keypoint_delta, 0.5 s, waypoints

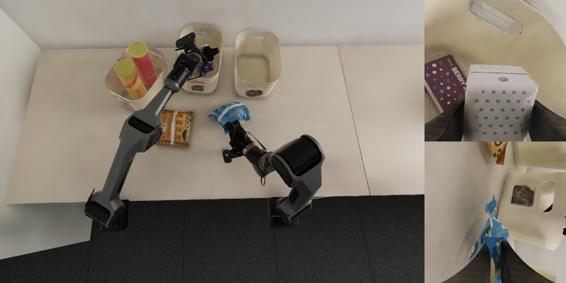R 69 840 326, -49 40 78, -20 -92 35, 7. L -28 793 615, 22 68 70, 90 -42 13, 50. Camera 919, 1 95 30, 100 -1 0

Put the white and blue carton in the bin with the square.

R501501499501501501503510498 L501527503494510494503504493
